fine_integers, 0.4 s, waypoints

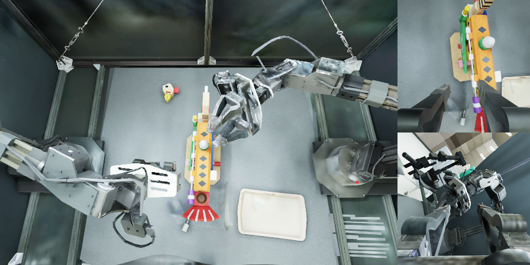R -3 0 383, -65 76 -4, 33 33 88, 40. L -43 114 271, 36 -29 -89, -15 -96 25, 33. Camera -146 29 828, 32 1 -95, 1 -100 0
-315,-1,38294,2035,-18172,-14571,4030,-4317,11372,27095,28058,-1467,5579,3328

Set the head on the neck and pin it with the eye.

-985,1261,38783,5381,-19504,-14811,4084,-12911,11627,30432,28670,-2761,2982,3374
